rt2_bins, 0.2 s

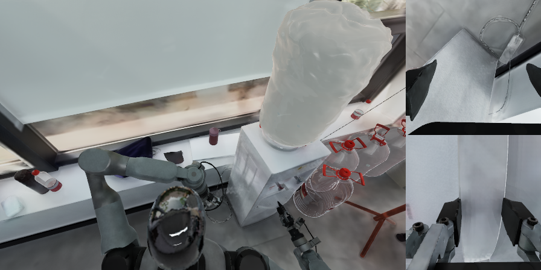R 328 -480 447, 93 36 -1, -1 0 -100, 36. L 278 -86 570, 1 -28 -96, 48 84 -24, 92. Camera -65 -62 1529, 64 3 -77, 4 -100 0

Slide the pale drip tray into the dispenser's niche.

0 130 128 127 128 128 128 255 128 128 128 128 128 128 1
